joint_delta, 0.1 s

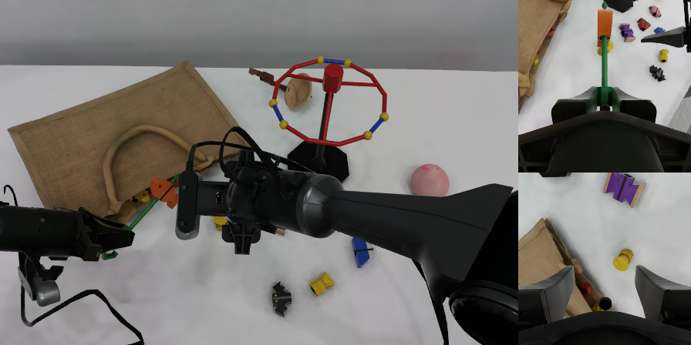R joints 47 122 -79 -29 31 -16, 325 57 111, 45 18 -87, -89 3 -45, 64. L joints 18 101 -32 -70 49 -67, 263 228 116, 26 -68 -68, -61 -67 43, 18. Camera 4 1 698, 54 4 -84, 3 -100 -2

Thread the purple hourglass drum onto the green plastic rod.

R468533449611590457499 L496506502496502498483
